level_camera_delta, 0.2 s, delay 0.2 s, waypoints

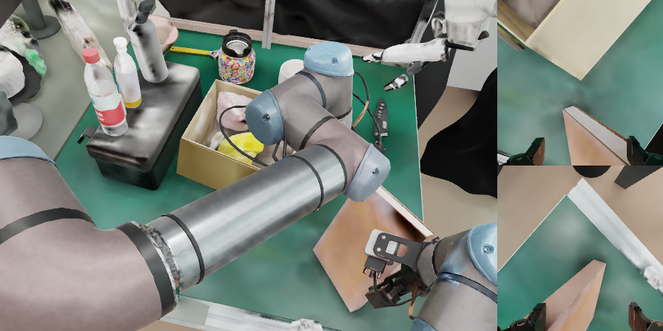R 279 701 305, -7 94 32, -83 13 -55, 88. L 194 705 484, 18 97 -19, 95 -12 30, 87. Camera 888, 3 78 62, 100 -3 0

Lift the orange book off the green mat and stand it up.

R486500494504499491500 L489497491503501491501
